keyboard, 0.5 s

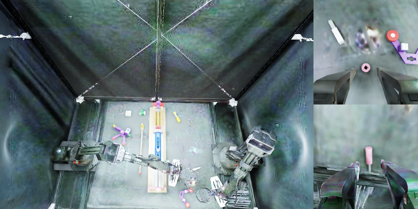R 370 1157 8, 0 100 0, -22 0 98, 34. L 175 1193 92, 53 83 -16, -25 -2 -97, 39. Camera 1216, 2 89 45, 100 -2 0

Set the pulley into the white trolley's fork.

R> x1 L> d4 f7 s2 x1
